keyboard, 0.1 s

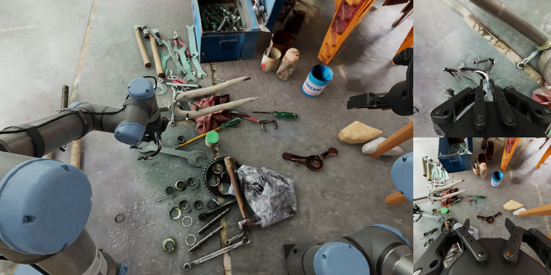R 433 492 368, -2 88 48, 100 1 1, 87. L -172 864 457, 0 100 -1, 73 1 68, 19. Camera 880, 3 88 47, 100 -4 0

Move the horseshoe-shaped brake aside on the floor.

L> r6 x19
